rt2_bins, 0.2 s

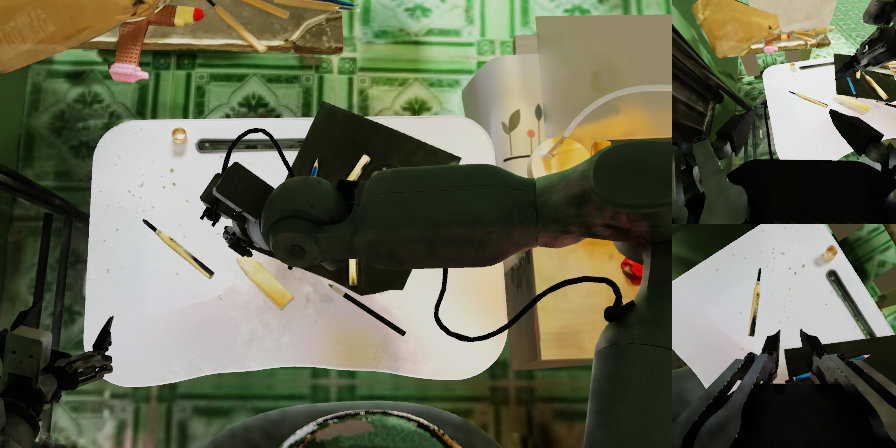R 429 151 73, 25 37 -89, 83 -56 0, 26. L 299 341 159, 78 -21 -59, -26 -97 0, 92. Camera 119 16 1220, 25 -1 -97, -4 -100 0

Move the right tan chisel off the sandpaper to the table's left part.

0 139 86 127 128 129 143 181 128 128 128 128 128 128 0
